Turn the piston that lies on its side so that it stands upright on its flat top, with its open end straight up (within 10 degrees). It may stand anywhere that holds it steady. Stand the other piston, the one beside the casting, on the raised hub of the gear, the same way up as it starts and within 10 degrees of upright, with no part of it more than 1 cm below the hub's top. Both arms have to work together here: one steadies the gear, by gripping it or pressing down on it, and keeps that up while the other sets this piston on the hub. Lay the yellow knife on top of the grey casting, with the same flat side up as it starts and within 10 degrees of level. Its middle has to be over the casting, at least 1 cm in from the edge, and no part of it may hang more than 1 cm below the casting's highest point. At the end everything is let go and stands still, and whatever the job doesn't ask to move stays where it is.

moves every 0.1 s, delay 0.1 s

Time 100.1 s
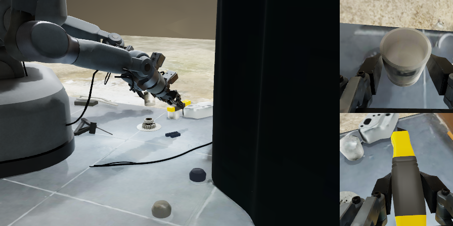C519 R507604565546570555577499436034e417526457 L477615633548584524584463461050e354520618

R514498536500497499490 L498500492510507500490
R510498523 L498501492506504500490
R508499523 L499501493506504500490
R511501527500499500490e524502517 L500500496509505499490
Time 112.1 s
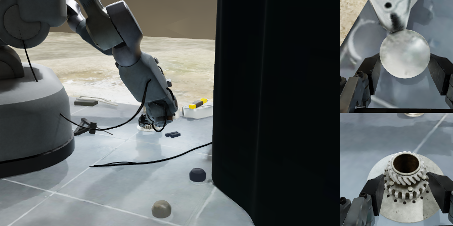C519 R478628581482558579597499523052e461519468 L503626610560580501502500400052e382515629

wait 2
L498486497500508500490
L496472494500516500490
L494466493501519499490
L492469487501519499490
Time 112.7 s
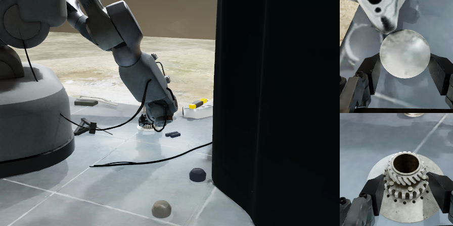C519 R478628581482558579597499523052e461519468 L501620608559580492488500401052e381512635

L489481483500519500490
L491490488500519500490
L491495490501519499490
L488498490501518499490
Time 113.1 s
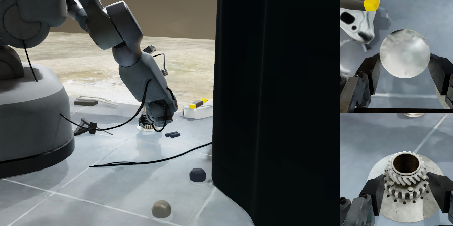C519 R478628581482558579597499523052e461519468 L496613601555580476461499408052e380504642

L484500486501518500490
L484501485501519500490
L484500485501519500490
L484501487501518500490
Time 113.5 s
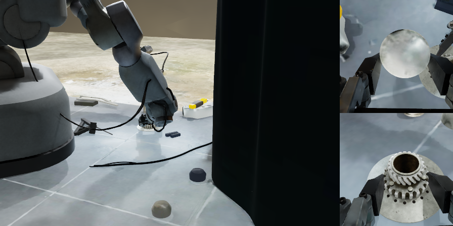C519 R478628581482558579597499523052e461519468 L490613594547580462437500422052e383501646

L484501486501518500490e507497501
L484501485501518500490e508498500
L487500484500517500490
L489499488500514500490
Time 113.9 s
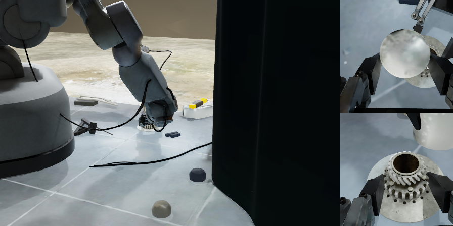C519 R478628581482558579597499523052e461519468 L482613587536580451419500441052e386499647

L491500492500511500490
L495500496500506500490
L497500496501505500490
L496500496501506500490
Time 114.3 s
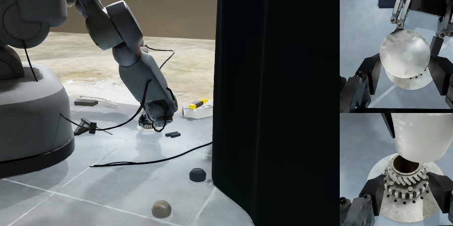C519 R478628581482558579597499523052e461519468 L479613583528580447412500452052e389498647

L496500495500507500490
L497500496500506500490
L497500497500505500490
L496500496500506499490
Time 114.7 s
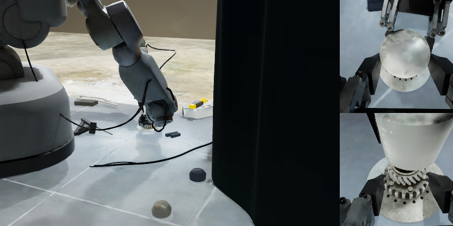C519 R478628581482558579597499523052e461519468 L477613581524580445408499460052e391498646

L497500498501504499490
hold
hold
L501500502
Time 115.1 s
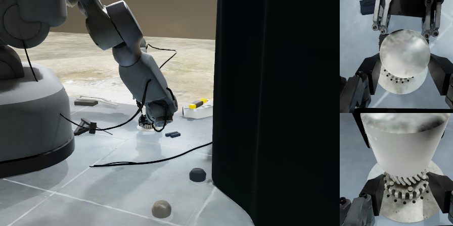C519 R478628581482558579597499523052e461519468 L476614579522580444407500464052e392498646

L501500502
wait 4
L500503501
L500506501
L500508501
L500507498
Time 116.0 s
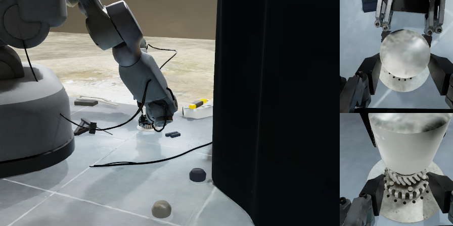C519 R478628581482558579597499523052e461519468 L476615581522580444407501464052e392498646

L499507498
L499505498
L498503498
L499501498499501501517
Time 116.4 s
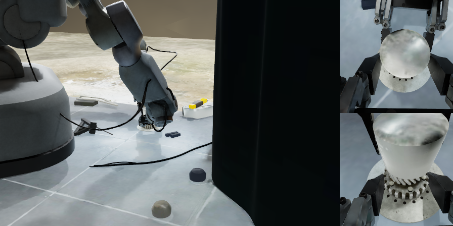C519 R478628581482558579597499523052e461519468 L476617581522580444407501464052e393499645

L499500497499501501517
L500500498500500500514
L500500499500500500505
L498501499
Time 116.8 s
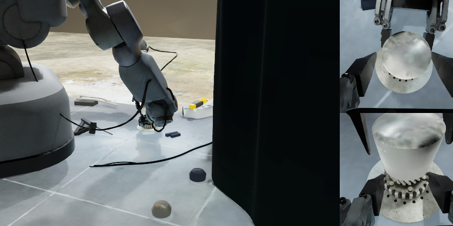C519 R478628581482558579597499523052e461519468 L477616580522580444407500464068e393499645

L498501500
hold
hold
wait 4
R500500500500500500523 L498489506
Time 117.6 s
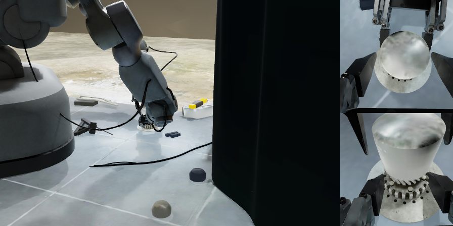C519 R478628581482558579597499523052e461519468 L476617580521580444406500465068e393499645

R500500500500500500523 L495477513
R500500500500500500518 L497470519
R501500500500500500505 L499467517
L498467515
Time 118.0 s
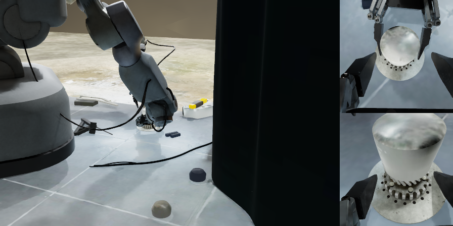C519 R478628581482558579597499523073e461519468 L473609585520580444406499465068e389494650

L498467516
R504486484 L498467516
R507474468 L499467515
R510467458 L498468515e483486510
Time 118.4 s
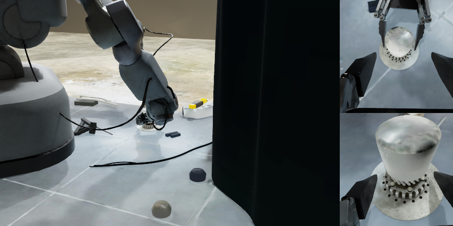C519 R479625577482558579597499523073e462517463 L471597591520580444406499465068e383487655

R506464463 L498467515e482487509
R503469476 L500479509
R502479485 L501492503
R499486491 L502498500
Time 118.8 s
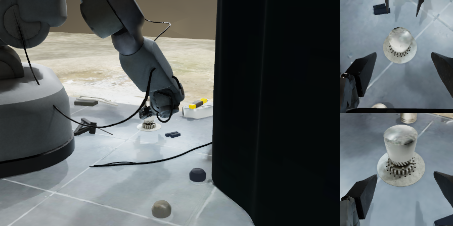C519 R483613564483558579597498523073e464509447 L470588596521580444406500465068e378483658

R500490492 L502499501
R501492492 L502499501
R501493494 L502499500
R501495494 L502499500
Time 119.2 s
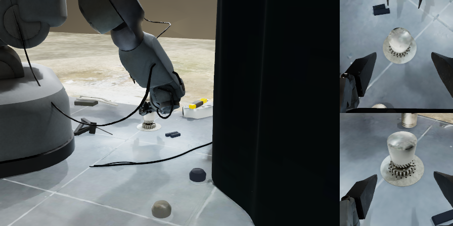C519 R483609561482558580597498523073e464506443 L470588596521580444406500465068e378483658

R501495494
R501495494
R501495494
R500497496
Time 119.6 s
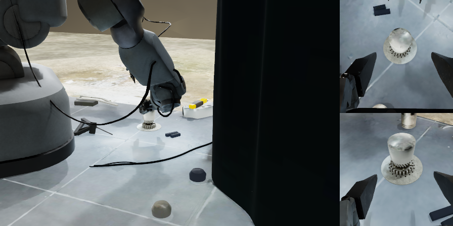C519 R483607559482558580597498523073e465504441 L470588596521580444406500465068e378483658

R500499497
hold
hold
hold
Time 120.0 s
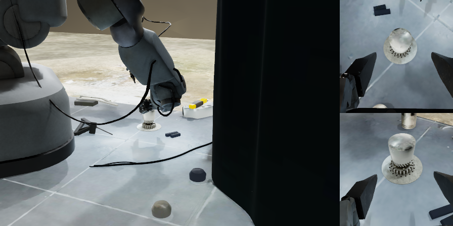C519 R483607559482558580597498523073e464504440 L470588596521580444406500465068e378483658

hold
hold
hold
hold
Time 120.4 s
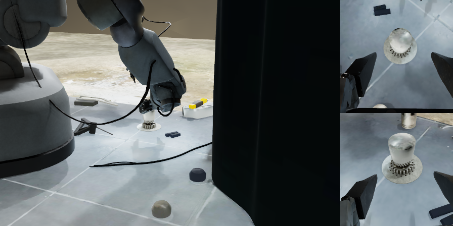C519 R483607558482558579597499523073e464504440 L470588596521580444406500465068e378483658

hold
hold
hold
hold
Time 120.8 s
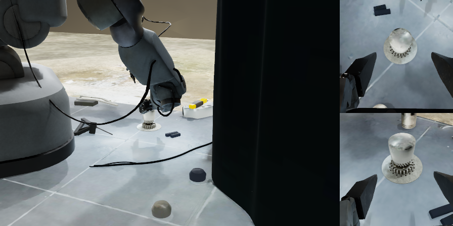C519 R483607558482558579597499523073e464504440 L470588596521580444406500465068e378483658

hold
hold
hold
hold
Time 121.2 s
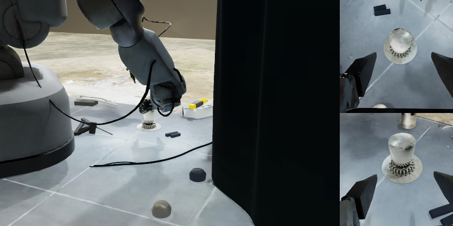C519 R483607558482558579597499523073e464504440 L470588596521580444406500465068e378483658

done
